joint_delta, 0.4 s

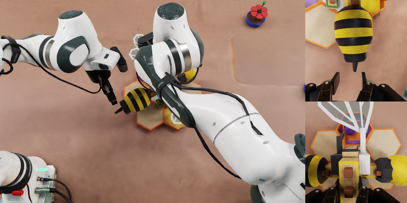R joints -59 -53 97 -106 57 105 -8, 337 -12 192, -1 2 -100, 51 -86 -3, 32. L joints -68 -5 25 -142 -25 127 38, 259 185 167, -37 -21 -91, -81 -40 42, 45. Camera -89 19 1042, 36 1 -93, 0 -100 -2

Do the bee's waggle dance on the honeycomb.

R491494511504502501499468 L494512494495476515482501
